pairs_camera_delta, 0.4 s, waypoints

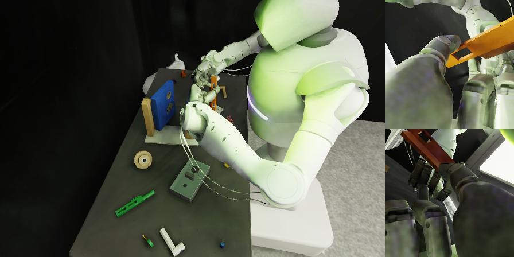R 61 -180 966, 19 86 -47, 98 -13 16, 28, tips -51 -72 199, -47 -106 197, -29 -73 101, -9 -76 96, 11 -84 87. L 85 -166 891, 72 -37 58, -69 -32 65, 24, tips -44 80 195, -44 114 195, -23 80 98, -2 81 92, 15 86 84. Camera 826, 0 -70 -72

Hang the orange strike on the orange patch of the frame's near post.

R: position x=+11 y=+46 z=-23 rotation rx=+1.2 ry=+0.5 rz=-0.5 grip=+2 thumb thumb_x=+0 thumb_y=+0 thumb_z=+0 index index_x=+0 index_y=+0 index_z=+0 | L: position x=+0 y=+0 z=+0 rotation rx=+0.0 ry=-0.1 rz=+0.0 grip=-24 thumb thumb_x=+0 thumb_y=+0 thumb_z=+0 middle middle_x=+0 middle_y=+0 middle_z=+0
